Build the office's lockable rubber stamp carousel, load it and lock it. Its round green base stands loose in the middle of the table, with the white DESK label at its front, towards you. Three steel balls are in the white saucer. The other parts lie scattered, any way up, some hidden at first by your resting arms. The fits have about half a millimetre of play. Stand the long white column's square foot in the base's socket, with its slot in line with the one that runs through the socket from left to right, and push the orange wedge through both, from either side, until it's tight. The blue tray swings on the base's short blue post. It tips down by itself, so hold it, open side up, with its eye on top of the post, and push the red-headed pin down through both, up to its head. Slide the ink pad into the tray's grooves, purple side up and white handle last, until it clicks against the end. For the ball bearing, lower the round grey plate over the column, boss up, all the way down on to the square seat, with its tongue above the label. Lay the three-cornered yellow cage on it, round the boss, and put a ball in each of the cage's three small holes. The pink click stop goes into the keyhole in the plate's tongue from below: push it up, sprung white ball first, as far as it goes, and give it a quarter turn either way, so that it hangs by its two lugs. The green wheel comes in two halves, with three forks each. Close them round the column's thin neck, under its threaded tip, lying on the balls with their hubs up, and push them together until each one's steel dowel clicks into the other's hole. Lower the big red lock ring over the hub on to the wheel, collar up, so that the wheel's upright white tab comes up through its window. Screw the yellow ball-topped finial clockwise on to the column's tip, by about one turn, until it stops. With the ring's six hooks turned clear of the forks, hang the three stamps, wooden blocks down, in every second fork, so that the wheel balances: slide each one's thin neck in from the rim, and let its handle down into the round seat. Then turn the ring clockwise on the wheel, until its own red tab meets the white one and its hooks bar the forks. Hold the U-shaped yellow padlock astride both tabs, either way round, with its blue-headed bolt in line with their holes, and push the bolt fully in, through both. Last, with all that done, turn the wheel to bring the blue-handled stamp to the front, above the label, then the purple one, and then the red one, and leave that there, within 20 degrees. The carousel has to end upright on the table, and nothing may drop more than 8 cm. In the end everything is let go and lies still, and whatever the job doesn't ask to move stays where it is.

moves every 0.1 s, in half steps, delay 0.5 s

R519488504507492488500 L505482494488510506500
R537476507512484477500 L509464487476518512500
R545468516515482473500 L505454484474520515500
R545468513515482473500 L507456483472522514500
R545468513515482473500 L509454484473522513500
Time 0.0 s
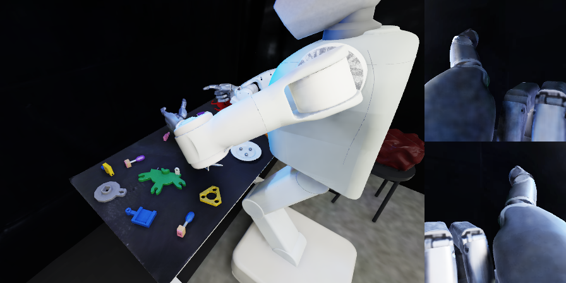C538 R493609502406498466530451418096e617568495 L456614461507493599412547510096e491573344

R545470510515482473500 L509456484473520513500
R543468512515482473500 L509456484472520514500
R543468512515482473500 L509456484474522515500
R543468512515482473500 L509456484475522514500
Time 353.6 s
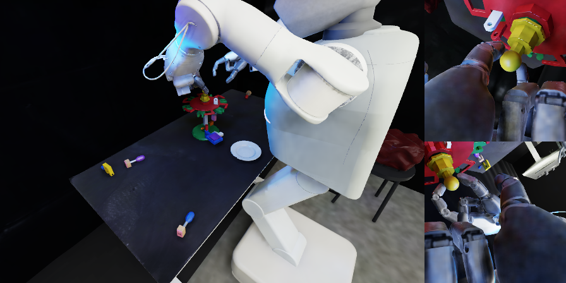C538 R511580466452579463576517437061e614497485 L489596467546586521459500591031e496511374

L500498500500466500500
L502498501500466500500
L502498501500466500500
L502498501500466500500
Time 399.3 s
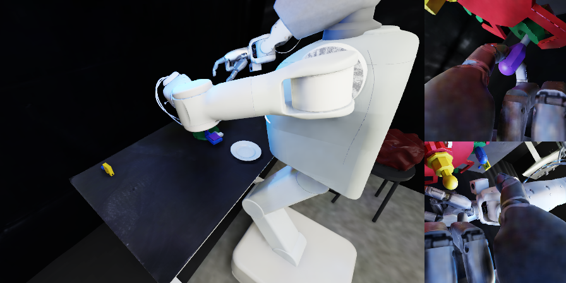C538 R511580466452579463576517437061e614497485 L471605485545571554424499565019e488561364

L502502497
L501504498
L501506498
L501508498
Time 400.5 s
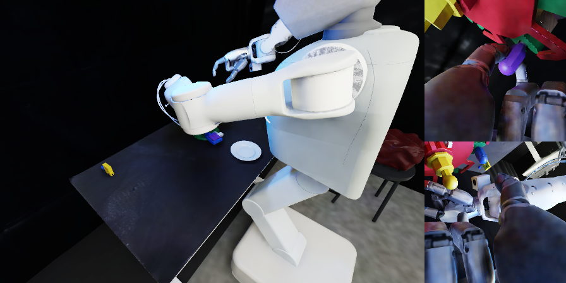C538 R511580466452579463576517437061e614497485 L473607483545571554424499565019e488561362

hold
L503500500500500500519
L503500500500500500519
L498500499500500500514
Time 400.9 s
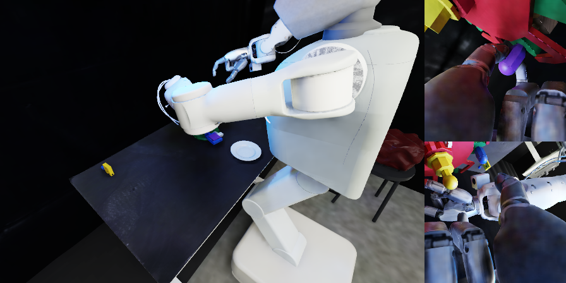C538 R511580466452579463576517437061e614497485 L472608483545572554424499565019e488562363

hold
hold
hold
hold
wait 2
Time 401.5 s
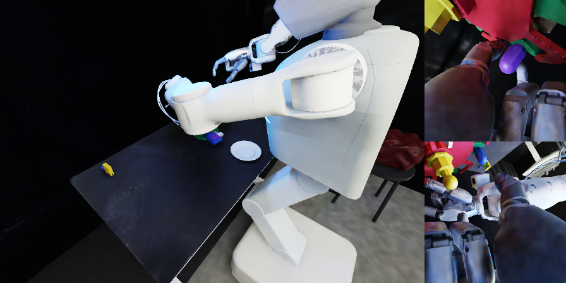C538 R511580466452579463576517437061e614497485 L473608483545571554424498565032e488562363

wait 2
R508474516509498494483 L500484503
R516450532517496487483 L502466504
R509464522512498491494 L500470503
R501490506 L499486502
Re514518518 L499494502
Re516522522 L499492502
L500492500
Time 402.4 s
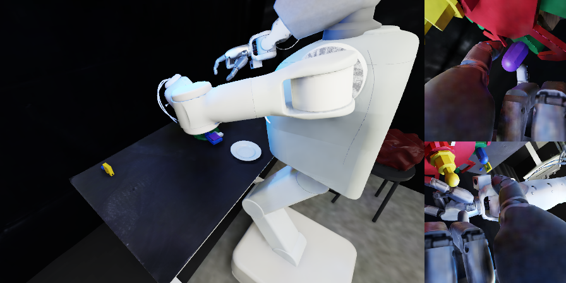C538 R512576468455582465577516439050e616495483 L473606483545572553424499565032e488561362

L500492500
L499492502
Re516522519 L499492502
Re516526522 L502492501
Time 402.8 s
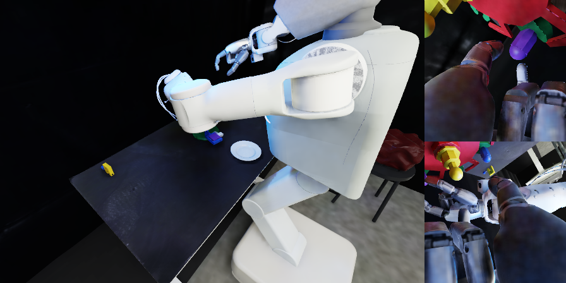C538 R513573470457585468578517440045e620493482 L473603483545572554424498565032e487560362

L502492501
L499492502
L499494502
Re512518514
